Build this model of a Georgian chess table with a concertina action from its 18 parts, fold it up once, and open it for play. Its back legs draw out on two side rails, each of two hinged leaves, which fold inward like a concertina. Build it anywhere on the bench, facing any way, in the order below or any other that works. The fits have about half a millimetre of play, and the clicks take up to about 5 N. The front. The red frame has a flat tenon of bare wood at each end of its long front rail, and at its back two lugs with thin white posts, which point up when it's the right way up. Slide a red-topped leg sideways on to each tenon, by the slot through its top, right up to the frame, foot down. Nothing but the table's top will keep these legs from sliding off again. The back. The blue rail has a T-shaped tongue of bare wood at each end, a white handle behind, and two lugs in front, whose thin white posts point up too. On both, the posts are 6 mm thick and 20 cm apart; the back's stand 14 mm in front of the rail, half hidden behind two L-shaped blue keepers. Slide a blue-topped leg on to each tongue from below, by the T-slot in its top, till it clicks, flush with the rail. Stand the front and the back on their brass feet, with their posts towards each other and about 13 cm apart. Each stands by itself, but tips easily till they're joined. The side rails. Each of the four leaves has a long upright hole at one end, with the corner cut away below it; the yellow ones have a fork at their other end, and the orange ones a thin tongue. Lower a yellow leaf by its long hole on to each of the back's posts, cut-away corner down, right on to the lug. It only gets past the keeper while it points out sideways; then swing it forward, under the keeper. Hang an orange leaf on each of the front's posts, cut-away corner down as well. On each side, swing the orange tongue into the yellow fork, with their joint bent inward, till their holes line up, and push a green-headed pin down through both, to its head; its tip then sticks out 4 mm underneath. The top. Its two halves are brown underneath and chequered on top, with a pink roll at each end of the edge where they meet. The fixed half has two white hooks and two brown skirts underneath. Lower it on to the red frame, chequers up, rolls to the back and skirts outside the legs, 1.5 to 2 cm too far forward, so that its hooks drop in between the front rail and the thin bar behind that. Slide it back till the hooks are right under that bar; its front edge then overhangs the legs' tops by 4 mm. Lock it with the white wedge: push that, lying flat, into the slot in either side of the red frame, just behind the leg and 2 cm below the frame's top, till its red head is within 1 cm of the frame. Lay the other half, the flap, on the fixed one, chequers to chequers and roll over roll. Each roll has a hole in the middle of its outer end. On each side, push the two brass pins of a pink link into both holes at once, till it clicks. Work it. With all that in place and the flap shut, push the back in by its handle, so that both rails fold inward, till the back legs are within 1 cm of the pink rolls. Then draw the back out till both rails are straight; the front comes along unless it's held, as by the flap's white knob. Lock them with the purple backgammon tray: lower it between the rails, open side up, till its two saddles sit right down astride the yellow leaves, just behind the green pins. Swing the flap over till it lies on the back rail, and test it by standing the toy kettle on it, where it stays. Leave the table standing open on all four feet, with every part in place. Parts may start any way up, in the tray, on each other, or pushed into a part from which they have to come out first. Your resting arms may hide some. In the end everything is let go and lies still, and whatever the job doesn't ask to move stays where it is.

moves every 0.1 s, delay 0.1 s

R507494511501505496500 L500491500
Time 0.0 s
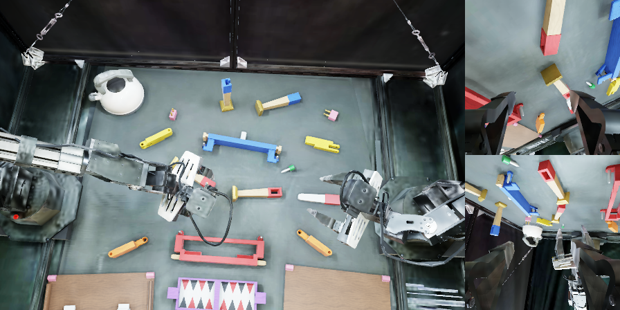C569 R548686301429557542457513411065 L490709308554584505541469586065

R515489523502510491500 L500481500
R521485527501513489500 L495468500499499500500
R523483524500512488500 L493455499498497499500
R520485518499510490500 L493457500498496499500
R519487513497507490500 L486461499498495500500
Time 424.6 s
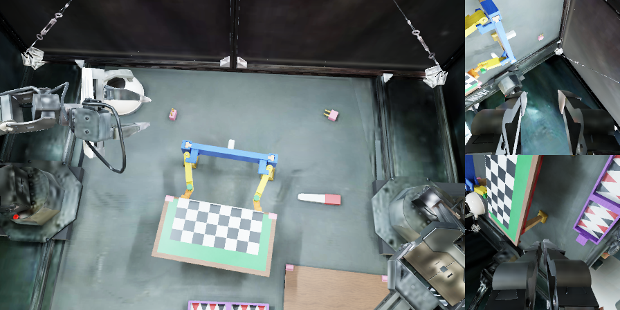C569 R501681242462576552517561423000 L465654333582551526508445583037

R501458481475494504500
R501457481475494504500
R501457482476494504500
R493479495481501500500
R485500509487509495500
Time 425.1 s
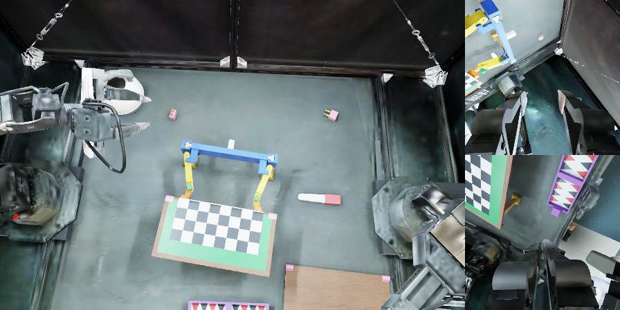C569 R502667234457588522521533408000 L465654333582551526508445583037

R481519520493513491500
R481529524497513490500
R484528521499511491500
R486528520499511491500
R486529521499512491500
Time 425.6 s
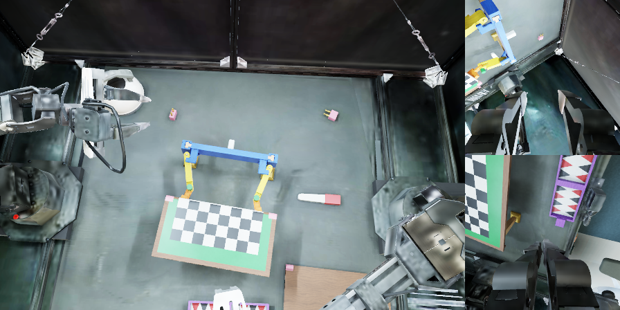C569 R497676242473594522508525403000 L465654333582551526508445583037

R487527521499511492500
R487528525500512492500
R489528525499512491500
R490526523499511492500
R491524524499511492500
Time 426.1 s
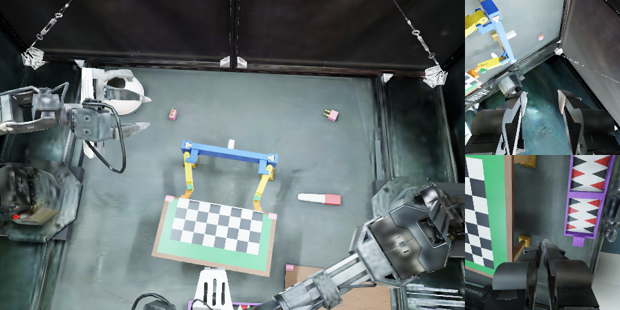C569 R495690252492596526495526403000 L465654333582551526508445583037

R492522521499510493500
R493518517499508495500
R494510516499505497500
R495505515498503499500
R496500513
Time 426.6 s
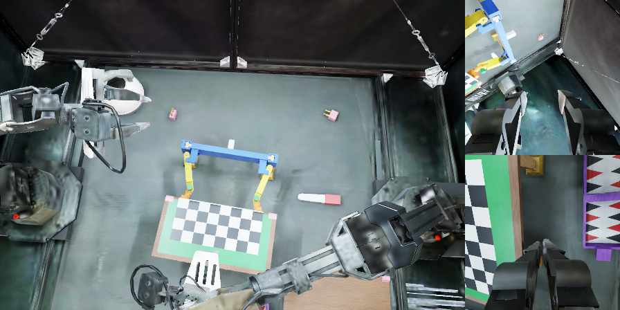C569 R494699260505596527486527405000 L465654333582551526508445583037

R497500513
R498496512
R498493510
R498492510
R498493511
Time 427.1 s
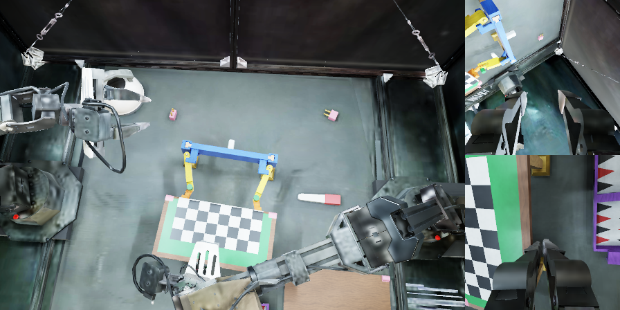C569 R494701263506596526484527405000 L465654333582551526508445583037

R498493512
R497493513
R496492510
R496493508
R496493505
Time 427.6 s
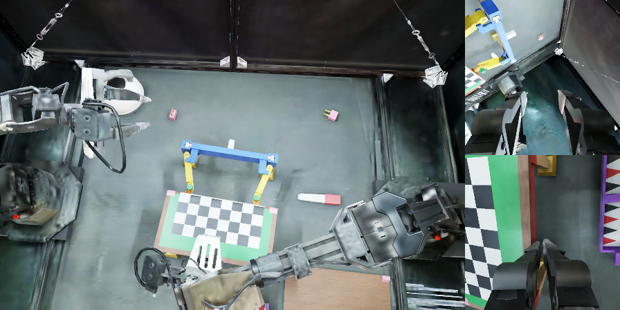C569 R494701266506596526484527405000 L465654333582551526508445583037

R497494505
R497493505
R496493504
R497494504
R497496503
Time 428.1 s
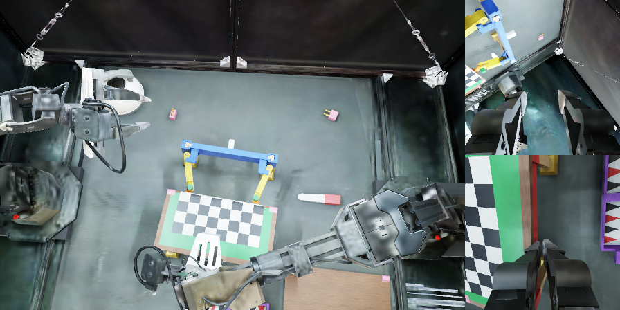C569 R494700267506597526485526405000 L465654333582551526508445583037

R498496503
R499498501
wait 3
R498494496
R497489491
R504473489500499501500
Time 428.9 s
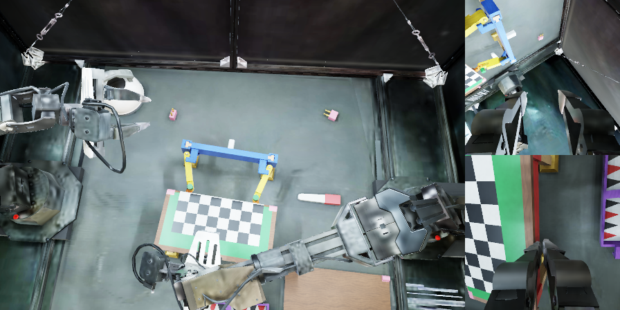C569 R493697267504597525484525405000 L465654333582551526508445583037

R513464488499498502500
R525452487497496504500
R533444485496494506500
R542447485496493506500
R546453487496493505500
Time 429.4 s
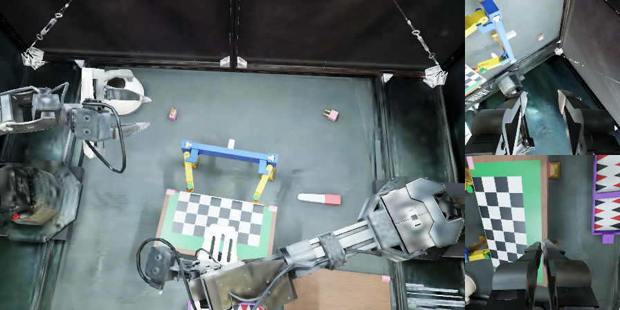C569 R500677266497597522483521404000 L465654333582551526508445583037

R550458490495493505500
R552462492495493505500
R555467495495493505500
R557471497495492505500
R552482498496493504500
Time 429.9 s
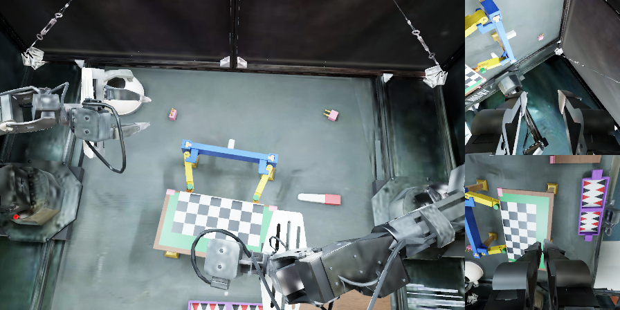C569 R522656266483598514489512401000 L465654333582551526508445583037

R544490498497494503500
R534498497498494501500
R528501496498495500500
R516506494499496498500
R513508494500496498500
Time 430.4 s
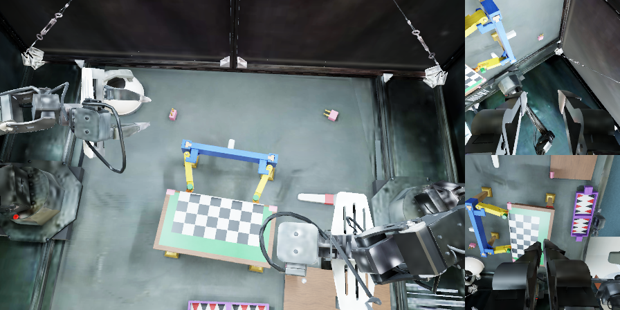C569 R538647268474596508493506400000 L465654333582551526508445583037

R512510494500496498500
R513509494500496498500
R511510493500497498500
R509511493501497497500
R508511492501496497500
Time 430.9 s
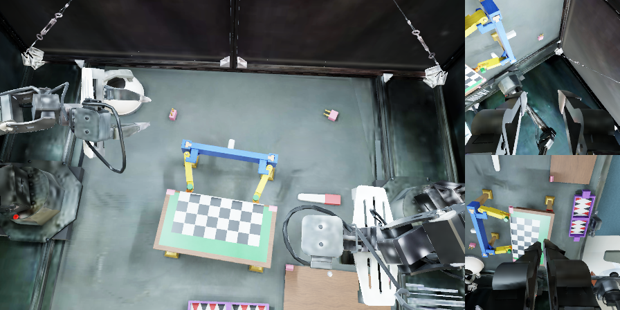C569 R544646270471596505495504400000 L465654333582551526508445583037

R507511493501497497500
R506510494501497497500
R505511493501497497500
R502512492501498496500
R500513491501498496500
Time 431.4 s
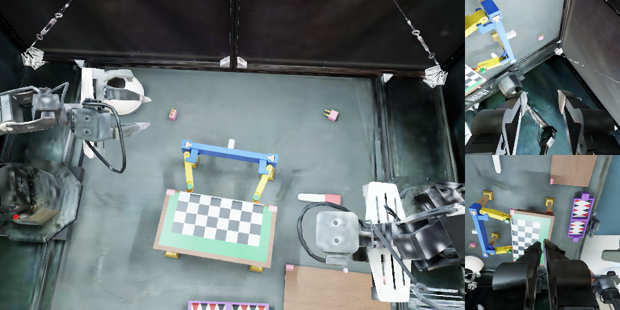C569 R547645270470595504496503400000 L465654333582551526508445583037

R499513491501498496500
R499513491501498496500
R499513491501497496500
R498513491502497495500
R498510492501498496500
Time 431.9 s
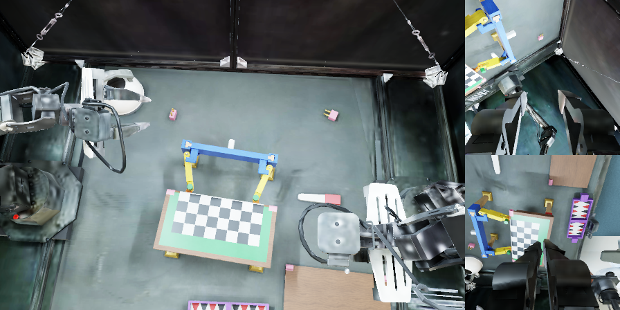C569 R548646270470595504497503400000 L465654333582551526508445583037

R499506495
R500503498
hold
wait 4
R499505504501500500540
R497510507501500500540
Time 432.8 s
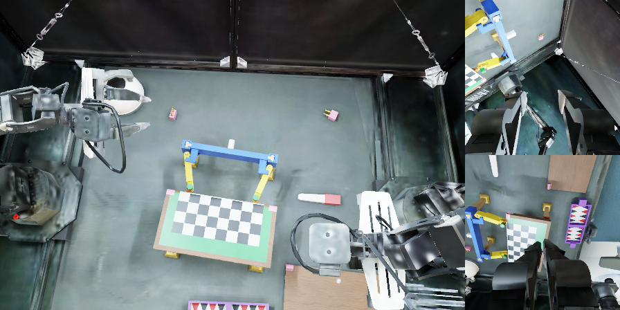C569 R547648268474596504498504400005 L465654333582551526508445583037

R496511508500499500536
R496509509500500500516
R497507508499501500505
R498506507
R497506507
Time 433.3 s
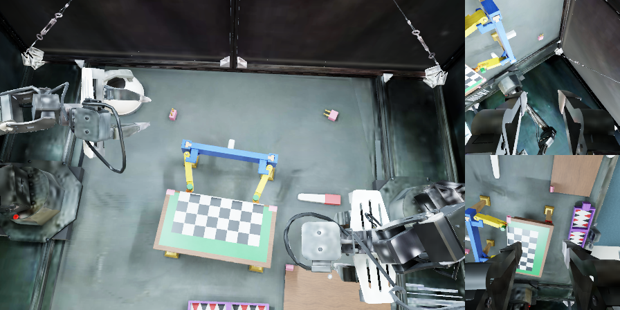C569 R546653270475597505500505400045 L465654333582551526508445583037

R497506507
R497504506500500501500
R498502505
R499499504
R499499503
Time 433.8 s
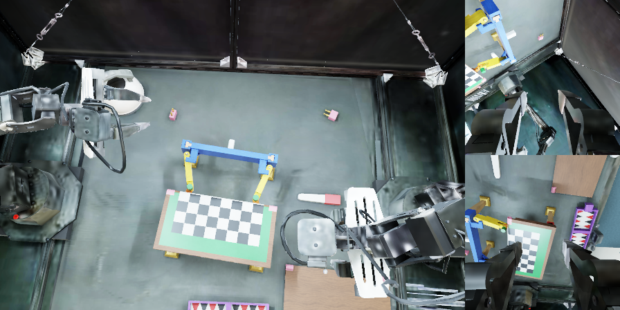C569 R546655271475597504500505400045 L465654333582551526508445583037

R499498503
R499498503
R499499503
R499499502
hold
hold
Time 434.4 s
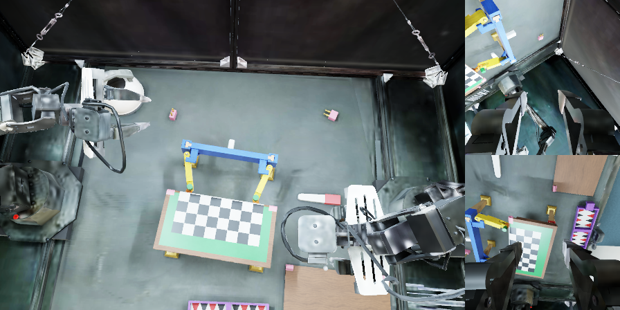C569 R546655272474597504500504400045 L465654333582551526508445583037

hold
R498513508500499499500
R497525516
R497521514
R499523514499500499500
R501528516499499498500
R501534521
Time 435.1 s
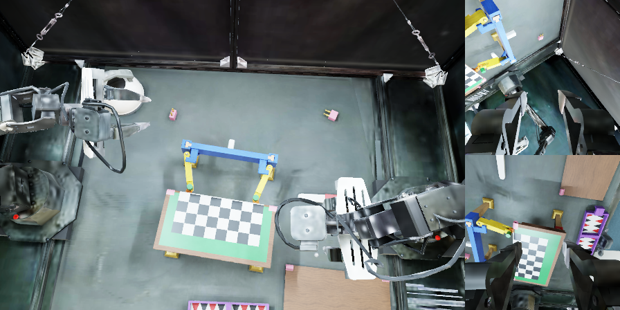C569 R545664278476597504501505400045 L465654333582551526508445583037

R500524514
R502524513498500499500
R505528515
R506534521498501499500
R504523514
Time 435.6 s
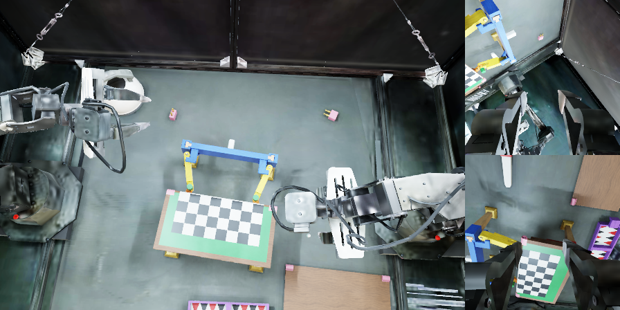C569 R547676286477597503502504400045 L465654333582551526508445583037

R506523512498501499500
R509527514
R511533519498501499500
R507523514
R509523512498502500500
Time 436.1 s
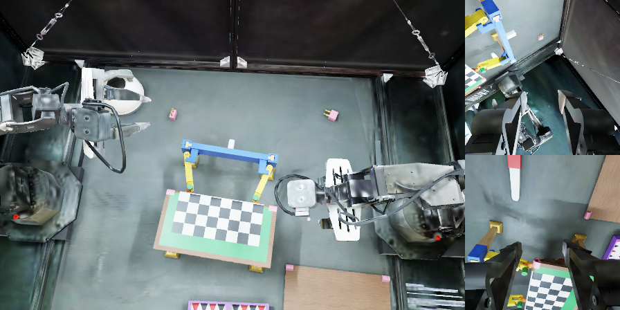C569 R550688294478598502501503400045 L465654333582551526508445583037

R513527512
R516533517498503500500
R511523511498503500500
R513523510498503500500
R517526510498502500500
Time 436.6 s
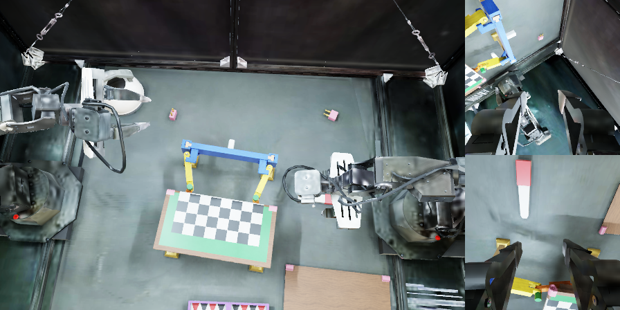C569 R556699300478598501499501400045 L465654333582551526508445583037

R521531514498503500500
R515522510499503500500
R516523507499503500500
R520526507499503500500
R525531510499505500500
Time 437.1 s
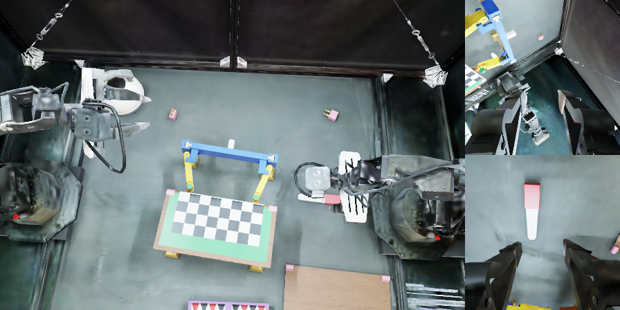C569 R563709305477597501496500400045 L465654333582551526508445583037

R518522507499504500500
R514521504499503500500
R513523502
R513524503499503500500
R511520502499503499500
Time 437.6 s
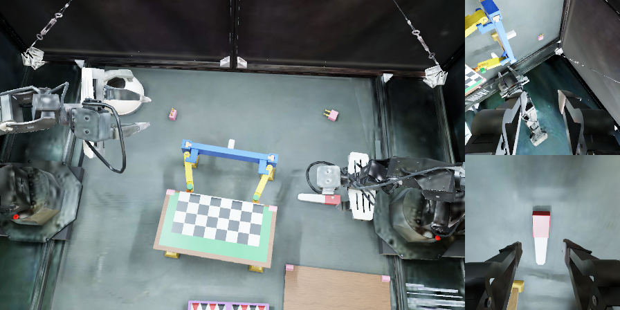C569 R571719308476597502492501400045 L465654333582551526508445583037

R506518500
R502516499
R501515499
R501511499
R501510498
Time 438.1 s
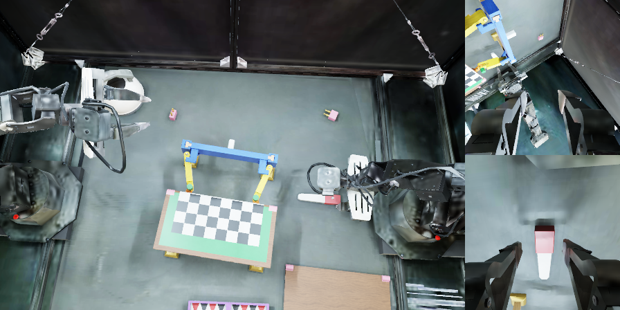C569 R572725309476597503491501400045 L465654333582551526508445583037

R501510498
R502509498
R501509498
R501510498
R502509497
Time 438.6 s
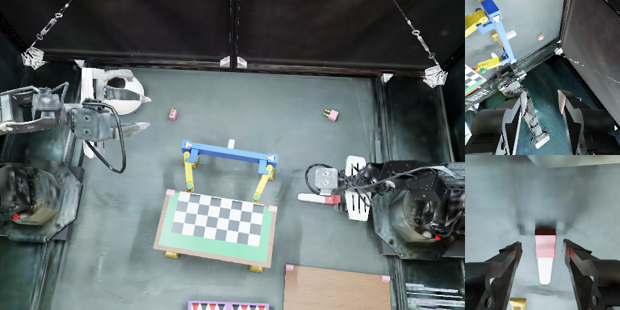C569 R571727309476597503490500400045 L465654333582551526508445583037

R502506497
R503504497
R503503497499500499460
R503503497499500499460
R502503497499500499467
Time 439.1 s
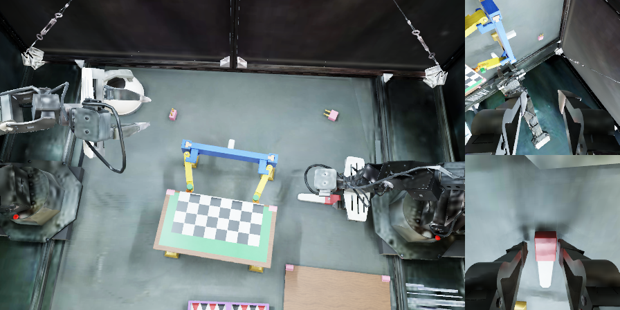C569 R571729309476597503490500400029 L465654333582551526508445583037

R502502497499500499475
R502502497499500498475
R502502498499500498475
R502502498
R502502498
R502502498
R502502498
R502502498
R501501498
R502502498
R502502498
R502502498
R501501499
R501501498
R502502498
R502502498
R501492498 L504510489495501504462
R501482498 L509519479489502507462
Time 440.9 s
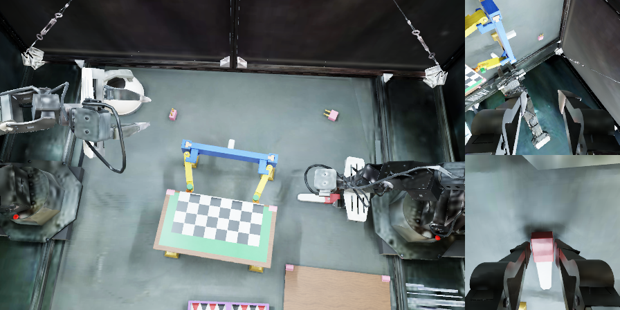C569 R572729308476597502490500401025 L465654333581552526508445583031

R493473492 L511526469485502510476
R482467488 L511526466485502510495
R480471487 L508520471488502508500
R478475483 L506519471490502509500
R475478478500500502490 L505520469489500510500
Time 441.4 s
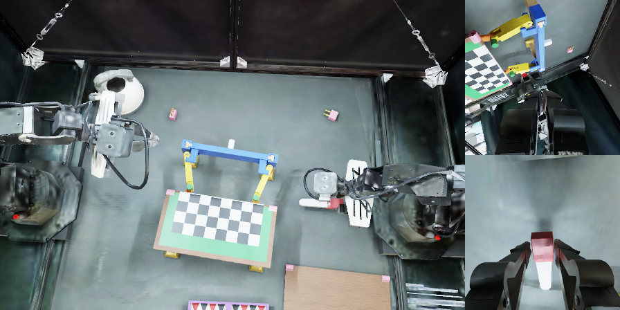C569 R570721303480598501489499401025 L468665321573567513516464592000

R476481478 L505517471490501509500
R477481475500500502490 L502518470491501510500
R478480471500502503490 L500519468491500511500
R479481472501501503490 L500517469492500510500
R481481470501501504490 L498518469493500511500
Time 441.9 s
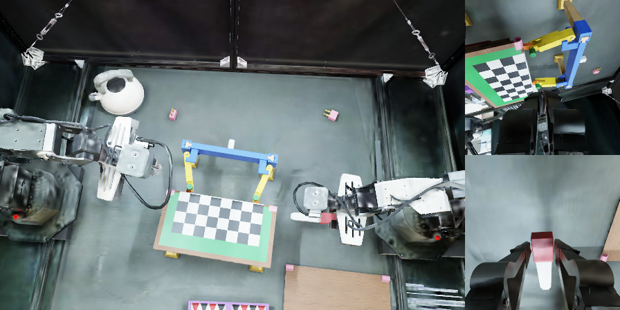C569 R563715292480598500488498401025 L468675309560580503520481596000

R482480468500501504490 L495518469493498513500
R483480468500501504490 L494516469494499512500
R485479466499501505490 L492517468495499513500
R485478464499502505490 L490518467495498513500
R487479465499501505490 L490516470496498512500
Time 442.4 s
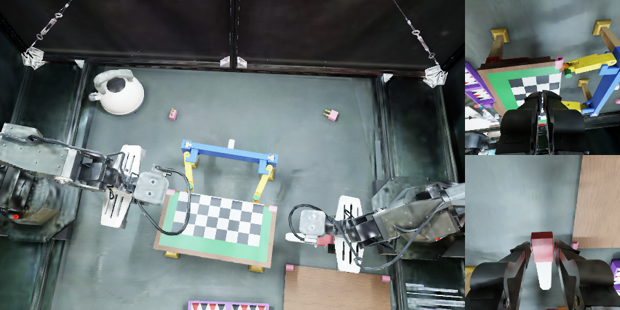C569 R558709278478598501485497401025 L465684296543590497519494598000

R483483475499501505490 L490518473498498511500
R481486486499501505490 L490519477499498510500
R480488493499501504490 L490518480499499509500
R483489494499501504490 L493513485499499507500
R483490496499501504490 L497512491500500503500
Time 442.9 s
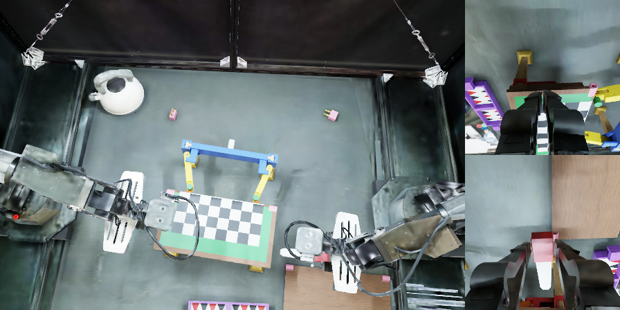C569 R555706271476597501484497401025 L460693286528596496516500599000

R483490499499501504490 L500511494
R482490499499501504490 L501511497
R483490500499501504490 L498512498
R486490501499501503490 L498507499
R488490500499501504490 L499506499
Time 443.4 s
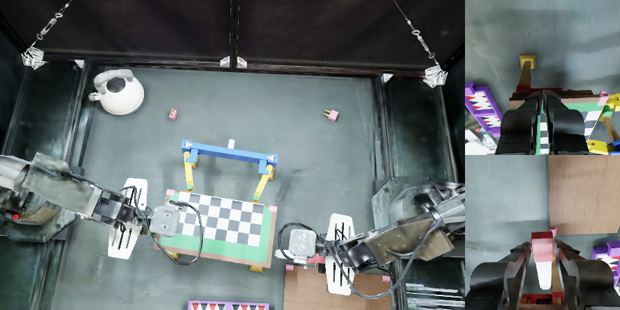C569 R551706270476597501484497401025 L461697285527596496515500599000

R489490500499501504490 L501506499
R491490500499501504490 L503507499
R491490500499501504490 L503506499
R491490500499501504490 L502503499
R492491500499501503490
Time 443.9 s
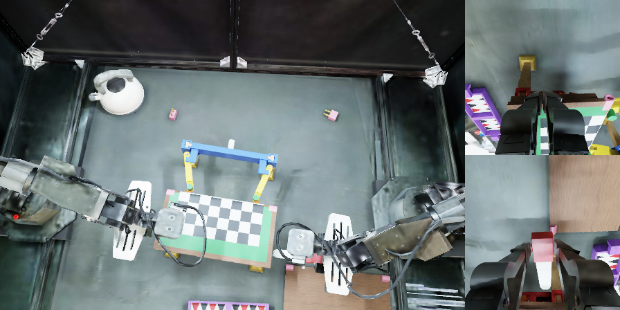C569 R550706270475597501485497401025 L462700284526596496515500599000

R495494500
R497497501
hold
hold
hold
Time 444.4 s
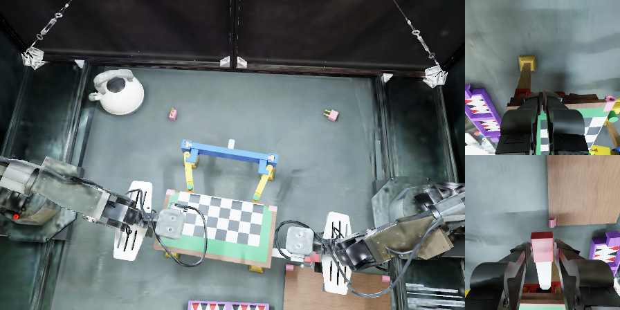C569 R549704270473596501484496401025 L462700284526597496515500599000

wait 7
R499500500 L501500500
R497501500 L503500500
R495501500 L503500500
R494501500 L503500500
R494501500
